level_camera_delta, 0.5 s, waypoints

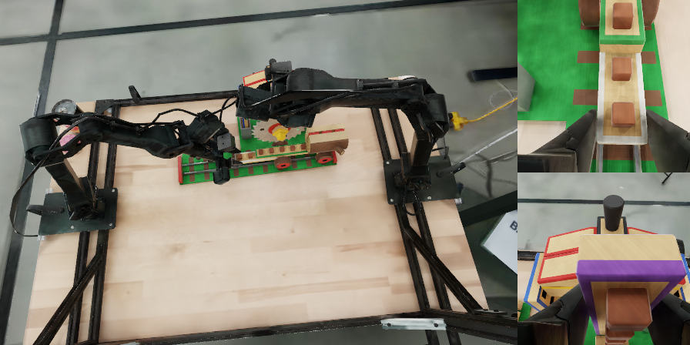R 36 626 461, -10 62 78, 99 0 13, 31. L -77 843 373, 69 72 9, 13 0 -99, 31. Camera 890, -2 93 36, 100 2 0

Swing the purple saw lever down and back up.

R500501499500499500469 L478500496500500501494
